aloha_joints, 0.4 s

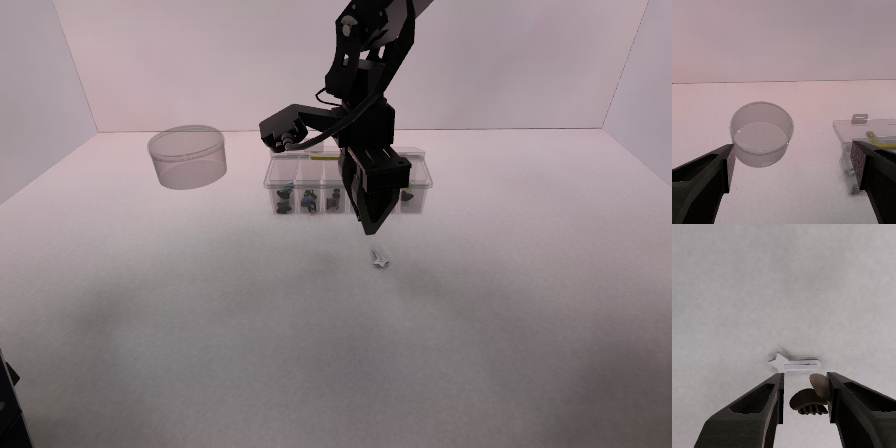R joints 42 26 16 -2 49 -58, 290 -20 69, -1 -2 -100, 97 25 -2, 23. L joints -5 -55 61 -5 19 0, 270 268 335, 90 -12 -42, -9 -99 10, 69. Camera -101 11 337, 81 1 -59, 1 -100 -1
[-0.087, -0.964, 1.058, -0.087, 0.335, -0.003, 1.00, 0.739, 0.460, 0.280, -0.040, 0.849, -1.018, 0.33]

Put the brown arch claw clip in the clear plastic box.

[-0.087, -0.964, 1.058, -0.087, 0.335, -0.003, 1.00, 0.743, 0.440, 0.271, -0.036, 0.855, -1.023, 0.23]
